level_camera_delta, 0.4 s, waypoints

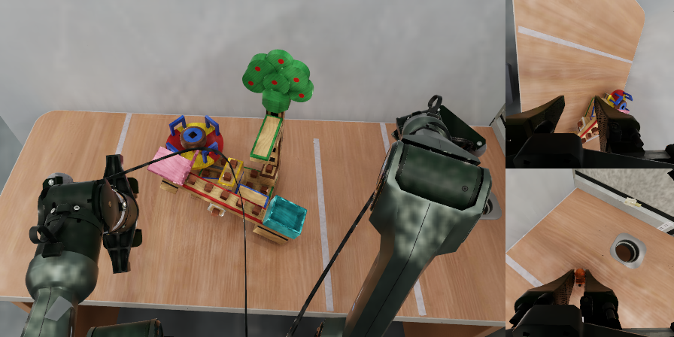R 361 674 477, 42 87 27, 53 1 -85, 16. L -198 570 318, -5 88 47, -11 -47 88, 50. Camera 712, 0 81 58, 100 0 0

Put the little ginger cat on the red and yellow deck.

R471418488501495499484 L500500500500500500501
